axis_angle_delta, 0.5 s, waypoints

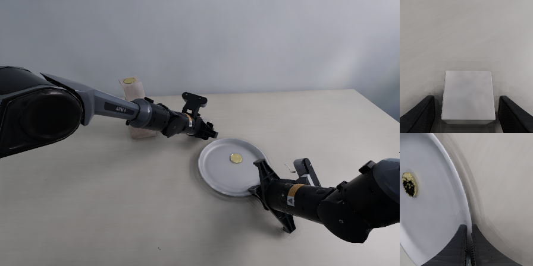R 248 -149 14, 56 34 -75, -65 -39 -66, 2. L 487 -21 18, 62 -41 -67, -55 -83 0, 60. Camera 16 -16 443, 72 1 -69, -1 -100 -2

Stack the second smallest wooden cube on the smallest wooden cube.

right position: 0.0 0.0 0.0; rotation: 0.68 -0.64 -0.35 0.1; gripper: 0.0
left position: -4.4 5.8 8.1; rotation: 0.95 0.26 -0.15 5.7; gripper: 6.5
